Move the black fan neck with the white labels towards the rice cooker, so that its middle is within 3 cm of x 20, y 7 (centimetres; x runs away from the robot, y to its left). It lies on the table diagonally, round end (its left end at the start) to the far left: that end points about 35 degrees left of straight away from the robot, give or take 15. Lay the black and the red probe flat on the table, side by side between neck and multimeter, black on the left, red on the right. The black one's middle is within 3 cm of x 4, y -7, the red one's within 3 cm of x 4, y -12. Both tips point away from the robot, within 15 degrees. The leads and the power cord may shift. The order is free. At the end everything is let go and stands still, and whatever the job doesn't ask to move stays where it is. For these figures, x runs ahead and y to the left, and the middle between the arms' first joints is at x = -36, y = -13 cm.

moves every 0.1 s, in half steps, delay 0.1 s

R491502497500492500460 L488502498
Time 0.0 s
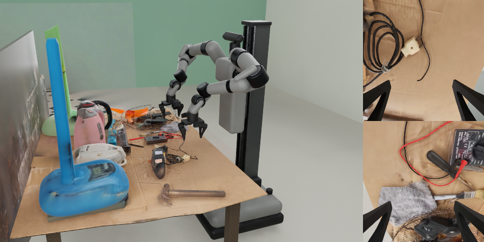C520 R485671744502600500406502465089e513583814 L514669657499600499593501536089e583581626

R487510500503484499460 L481512499503504497500
R462516494506466502462 L453516495503508499500
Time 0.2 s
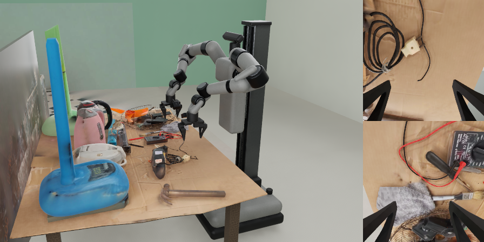C520 R483671743501600500408501461064e513583814 L513669657500600499593501536089e583581626

R449522488506450502482 L431520492503512499500
R436526483506440502500e478500473 L417524493503514499500e436526506
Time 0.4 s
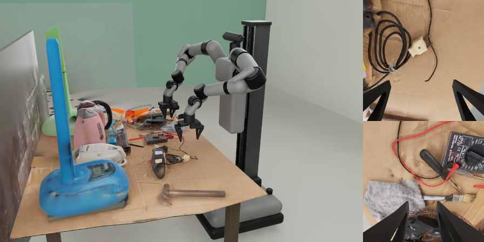C520 R478672742500600501415500447038e512583812 L508671655499600498594501534089e579583626

R428526480506434502500e473506469 L415526493503514497500e435528510
R423522478506430507500 L411520493503516499500
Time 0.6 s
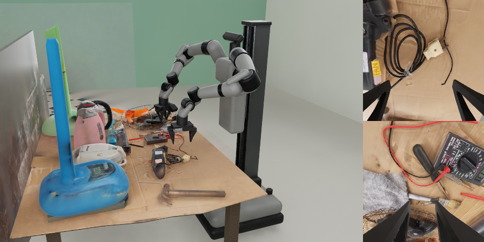C520 R469675739498600503434501424036e509584809 L497674652500600499596500529089e572587627

R425524477504430506500 L412522496503516499500
R425528477503432503500 L420524496503514499500
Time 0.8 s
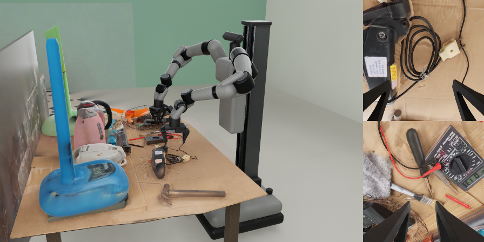C520 R463676737494600503451500413036e506585806 L489674650499600498597502525089e567589628

R429534478503432503500 L432526501503512497500
R434538476501432503500 L445522503503510497500
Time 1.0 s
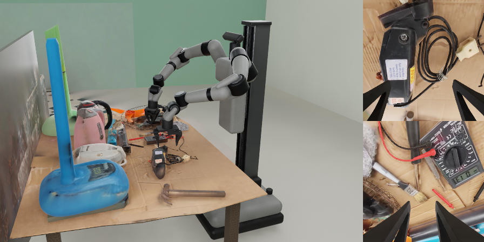C520 R454677735491600504475501403036e503588802 L481676648498600498598502521089e562592629

R436538470499434504500 L457518506503508497500
R445540471497444503500 L473516509503508497500
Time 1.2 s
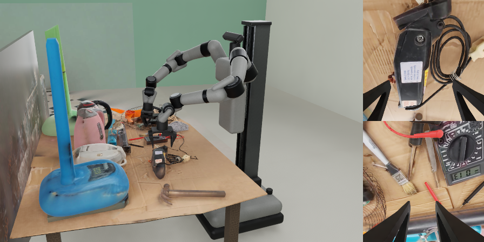C520 R446680733488599502500502400036e499592796 L475677647498600498598502519089e558594631

R458546474498452499500 L482514508503506497500
R471548479498462499500 L493512508
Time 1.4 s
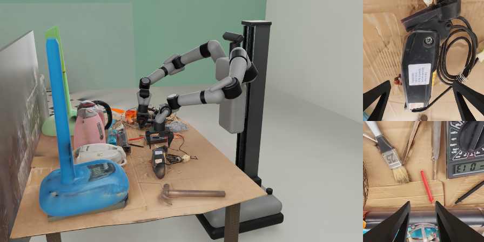C520 R439682731486599499520502402036e496596790 L472678647498600499599502517089e556595632

R481548482498470499500 L501510509
R492538486499480497500 L505508508
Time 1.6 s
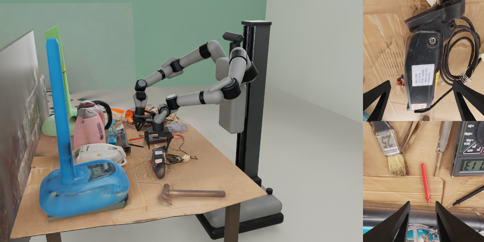C520 R434687728485599496535502406036e493601783 L472678647498600499599502516089e555596632

R498528493499488496500 L504508508
R503516497499494497500 L504508508
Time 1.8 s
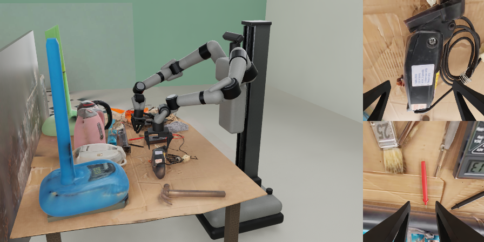C520 R433689728486599496539502408036e493602781 L472678647498600499599502516089e555596632

R506512500 L505508508
R508512503 L504506508
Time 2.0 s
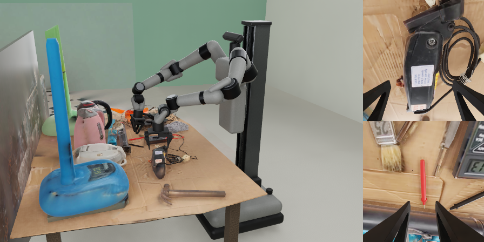C520 R433689727486599495540501408036e493603780 L472678648499600499599501516089e555596632

R508512503 L502504505
R508512503 L501504503
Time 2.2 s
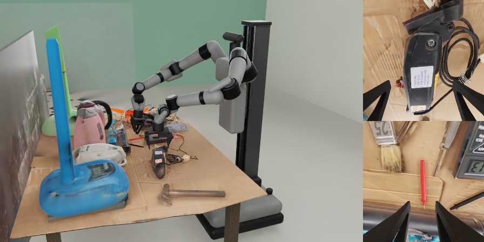C520 R433689727486599495540501408036e493603780 L472678648499600500599501516089e555596632

R507512505
R506508502
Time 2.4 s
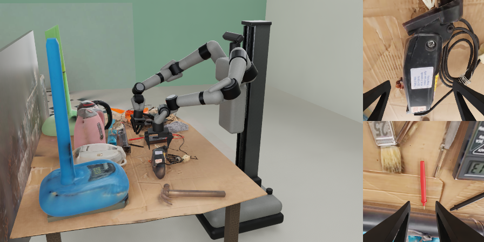C520 R433689727486599495540501408036e493603780 L472679648499600500599501515089e555596632

R502504501
hold
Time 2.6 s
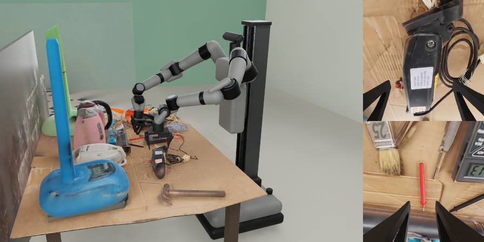C520 R434690727487599495540501408036e493604780 L472679648499600500599501515089e555596632

hold
R500504500 L500504500
R500504500 L498508499
R500506500 L498510499500502500500
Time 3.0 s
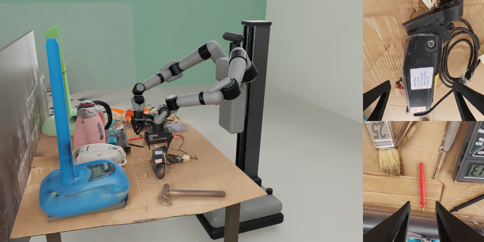C520 R434690727487599495540501408036e493604780 L472679648500600500599500516089e555597632

R500506500 L496512499
R500506500500498500500 L496510499499504502500
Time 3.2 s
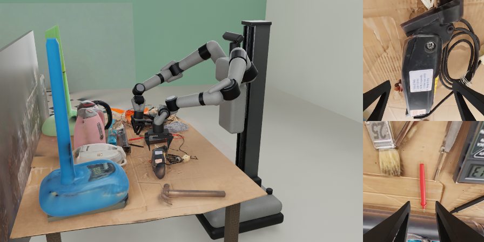C520 R434691728487599495540501408036e493604780 L472680648500600500599500515089e555597633

R498506499 L496510499
R500506500 L496510499
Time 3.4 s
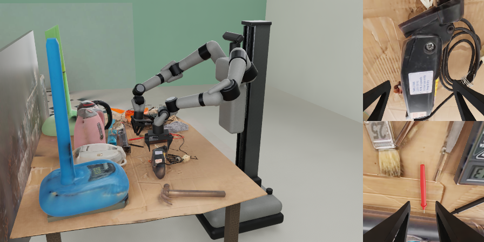C520 R433692728486599495541501409036e493604780 L472682648501600500599499513089e554598633

R502506501 L497510497
R500506500 L496510499499502502500
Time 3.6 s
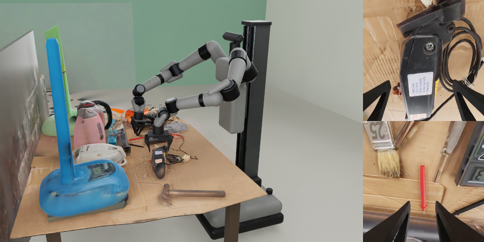C520 R434692728487599495541501409036e493605779 L472683648501600500599499513089e554598633

R500506500 L494510498
R501506498501498498500 L494510498
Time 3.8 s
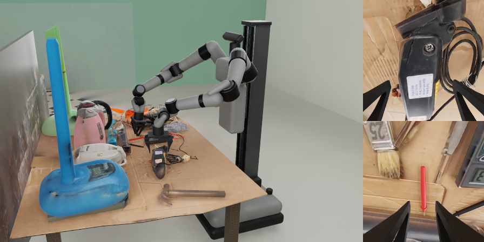C520 R434693728487599495541501409036e493605779 L472683648501600500599499513089e554599633

R500504500 L496510501
R503504499 L496510499
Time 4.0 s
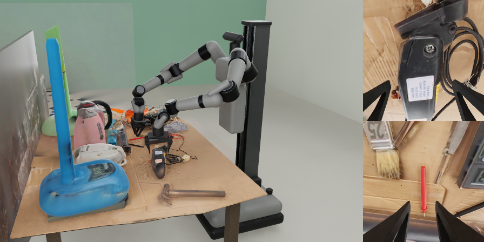C520 R433693728486599495542501409036e493605779 L472684648501600500599499513089e554599633

R502506501 L494510498
R502506501 L494510498
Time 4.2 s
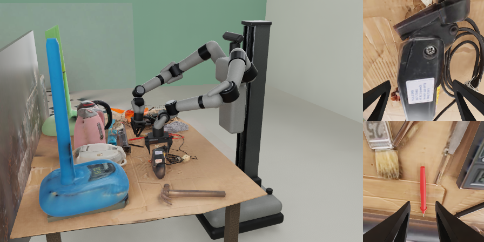C520 R433694728487599495542501409036e493606779 L472685648501600500599499513089e554600633

R500504500 L496510501
R500504500 L496510499
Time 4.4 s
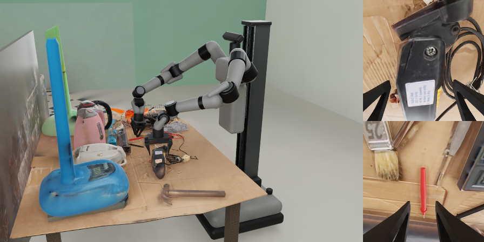C520 R433694728487599495542501409036e493606778 L472687648501600500599499513089e553601633

R500506500500498500500 L496512499
R503506499 L496512499
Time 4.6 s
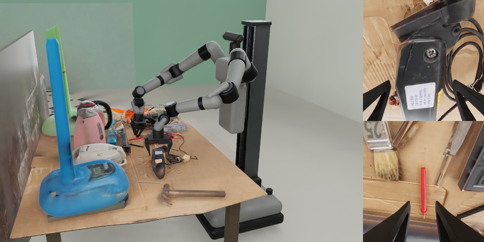C520 R433695728486599495542501409036e493606778 L472688648501600500599499513089e553601634

R503506499 L496510499
R501504498 L494510498
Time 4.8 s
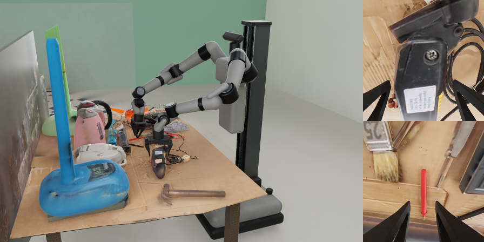C520 R433695728487599495543501410036e493607778 L472689648501600500599499513089e553602634

R501504498 L494510498
R500506500 L496510501
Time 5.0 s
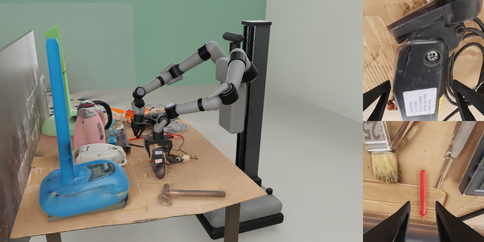C520 R434696728487599495543501410036e493607778 L472690648501600500599499513089e553603634

R500506500 L496510499
R500508500 L495510496
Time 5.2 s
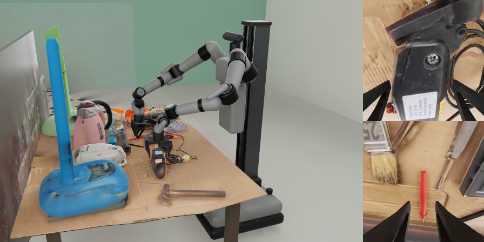C520 R434696728487599495543501410036e493607778 L472691648501600500599499512089e553603634

R500508500 L495510496
R500506500 L494510500
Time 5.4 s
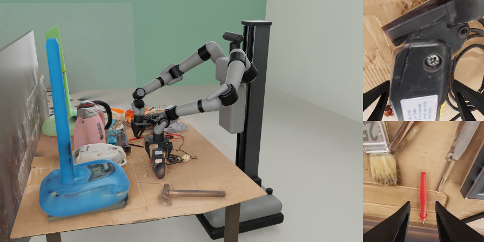C520 R434697728487599495543501410036e493608777 L472692648501600500599499512089e553604634

R501506498 L494508500
R498506499 L494504500
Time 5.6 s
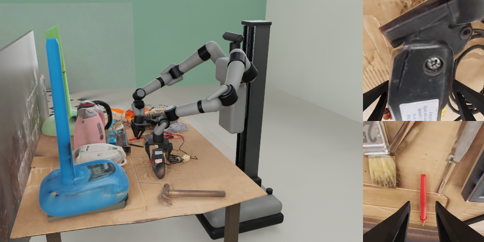C520 R434698728487599495543501410036e493608777 L472693648501600500599499512089e552604635

R498510499 L494500498
R498510499 L492498497
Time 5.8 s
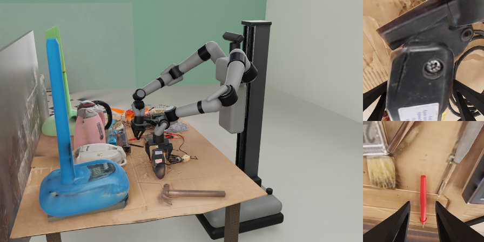C520 R434699728487599495543502410036e493608777 L472694648501600500599499512089e552605635

R501510498 L494498498
R500500500 L500500500500500500500
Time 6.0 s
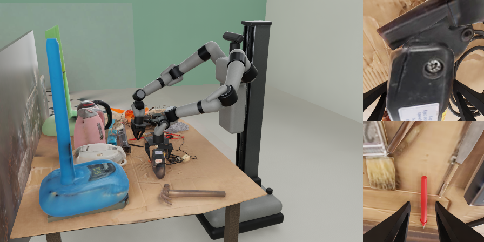C520 R434699728487599495543501410036e493609776 L472694648501600500599499512089e552605635

hold
R502500501
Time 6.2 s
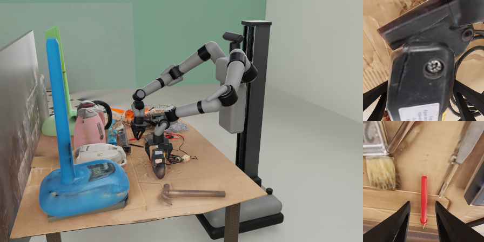C520 R434699728487599495543501410036e493609776 L472694648501600500599499512089e552605635

R501498503
hold
hold
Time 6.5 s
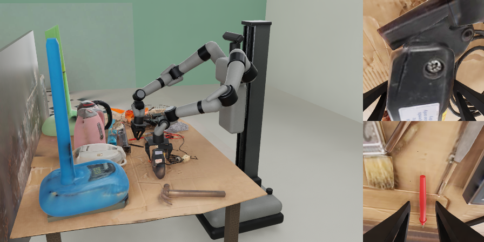C520 R434699727487599494543500410036e493609777 L472694648501600500599499512089e552605635

hold
hold
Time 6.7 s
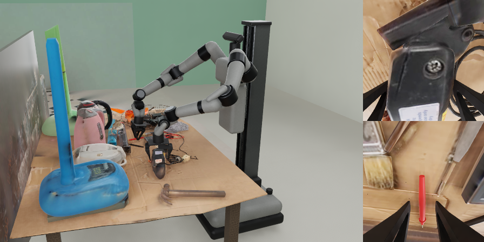C520 R434699728487599494543501410036e493609777 L472694648501600500599499512089e552605635

hold
hold
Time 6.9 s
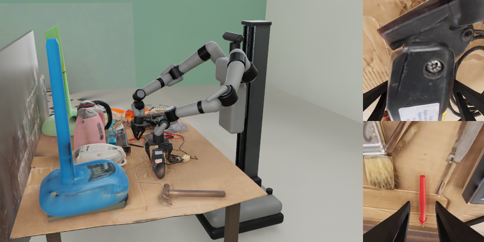C520 R434699728487599495543501410036e493609777 L472694648501600500599499512089e552605635

R498498499500500500464 L500500500500500500460
R498496499500498500464 L500500500500500500460
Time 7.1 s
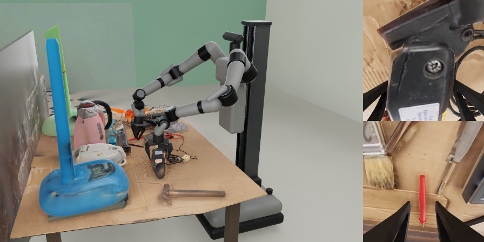C520 R434699728487599495543501410020e493609777 L472694648501600500599499512075e552605635

R500498500500498500480 L500500500500500500466
R500500500500500500493 L500500500500500500466
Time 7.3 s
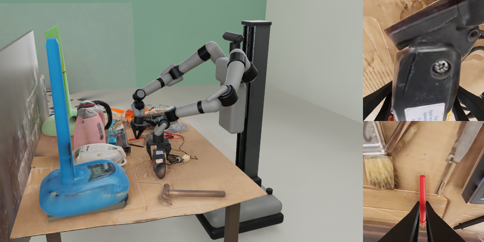C520 R434699728487599495543501410008e493609777 L472694648501600500599499512074e552605635

R500498500500500500493 L500500500500500500466
R500498500500500500493
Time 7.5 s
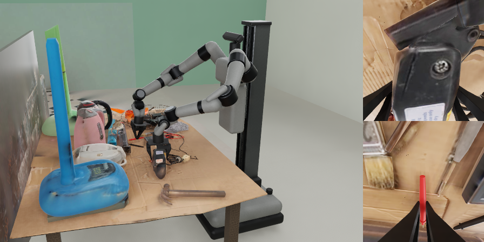C520 R434699728487599495543501410008e493608777 L472694648501600500599499512074e552605635

R504474501 L500484500
R508450503 L500468500
R504434508 L499458497
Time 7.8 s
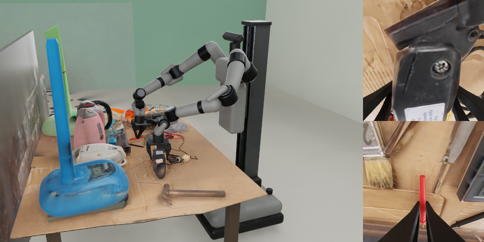C520 R435696727488599494543499410008e493607779 L472693649501600500599499512074e552604635

R501432509 L495448496
R501460509 L495464492
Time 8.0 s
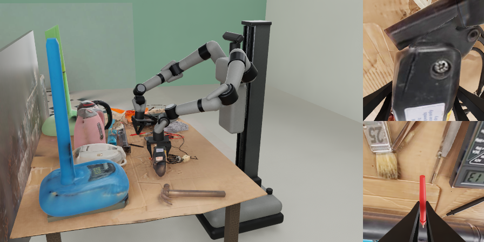C520 R435688727487599493542500409008e493602782 L472689649501600501599498511074e553602634

R500486506 L496482494
R502500505 L499492497
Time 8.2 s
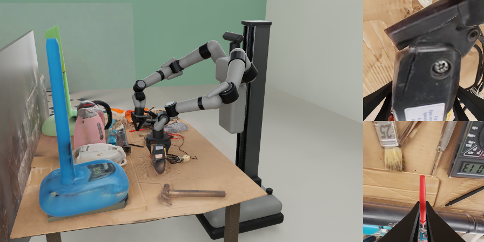C520 R434685728486599493543500409008e493601783 L472687649501600500599499511074e553601634

R505502504 L498492499
R506504502 L499492497
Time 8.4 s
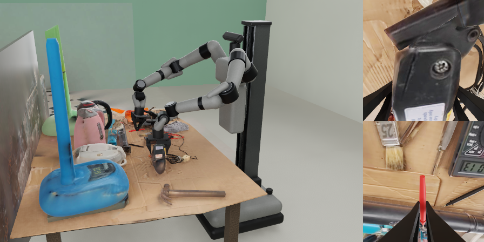C520 R434685728486599494543500410008e493600783 L472687649501600500599499511074e553601634

R504502501 L498492499
L498494499
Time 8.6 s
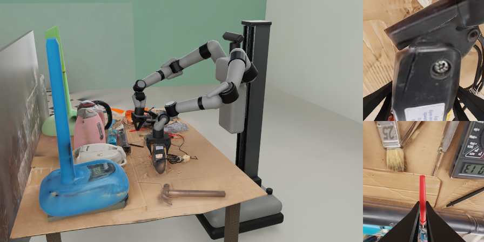C520 R435685728486599494543501410008e493600783 L472687649501600500599499511074e553601634

L498496499
hold
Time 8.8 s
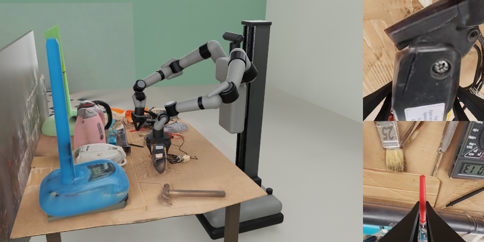C520 R435685728486599494543501410008e493600783 L472687649501600500599499511074e553601634

hold
R510494491 L491498495500506500490
R519490483 L486498491500512500490
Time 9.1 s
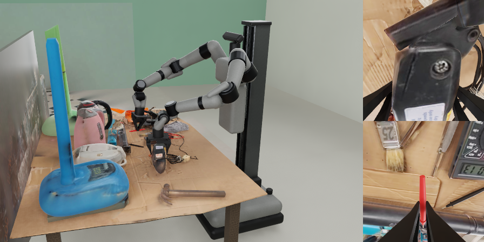C520 R436686728487599495543501410008e493600783 L472686649501600501599499510074e553601634

R542476462 L470500478499526502490
R553458447499504504492 L459502466497536501490
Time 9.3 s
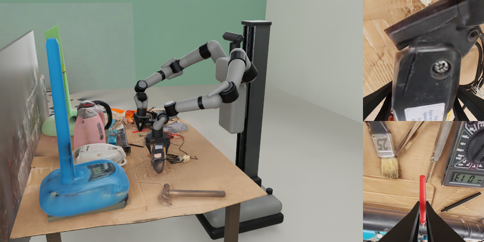C520 R442685725488599495543501410008e494599785 L470686646501600501600499503074e552601634

R570460430499506504492 L450502467499544502490
R576472426499506504492 L451504471500548500490
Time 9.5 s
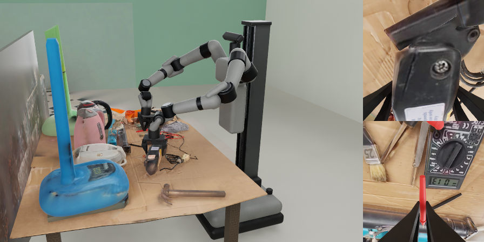C520 R449681717487599495541500409008e494597786 L464686642500600500599500487074e549602636

R588490423499506502492 L456506475500542500490
R588496422500506500492 L463510484501536498490
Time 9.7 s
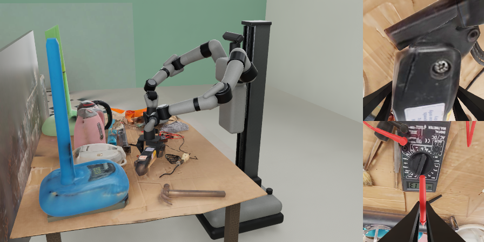C520 R457680712487599495540501408008e495596786 L460685638500600500597500476074e546602638

R586496421498506499492 L474522495503528499490
R589494413 L482530502503520499490
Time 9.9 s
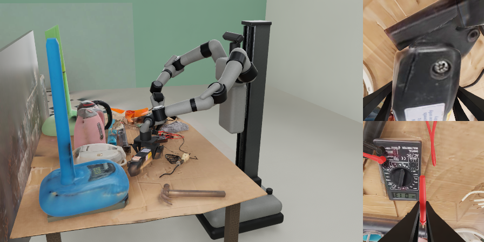C520 R467680703487599496537501407008e494597784 L456685635500600499593500463074e540604642

R583498424497502501492 L493536508503512499490
R573500433497504501492 L500536513
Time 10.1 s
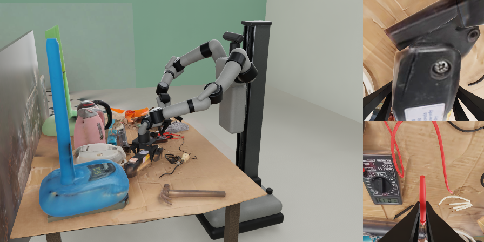C520 R476680695486599496536501407008e494599781 L455689634500600499592499460074e537605645

R551522453 L502530511
R534540466 L500524511
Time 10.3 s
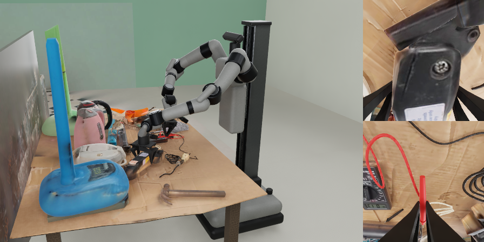C520 R481680691486599495535500406008e494601779 L455690634500600499591499459074e536606646

R513560483 L502520507
R496568494 L501518509
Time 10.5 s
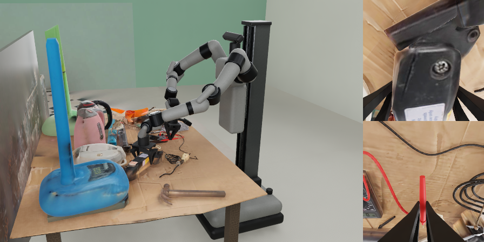C520 R485686689487599496536501407008e494605776 L455692634500600499591500459074e535607647

R485556499 L501514509
R481540499 L501510509
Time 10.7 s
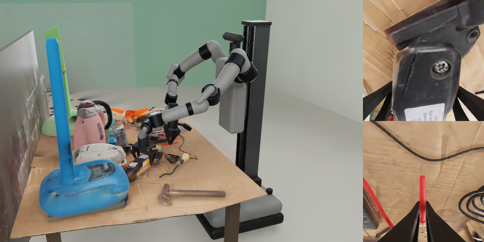C520 R484692689487599496535501406008e494608775 L455693635500600499591500459074e535608647

R477524500 L502508507
R476516502 L502508507
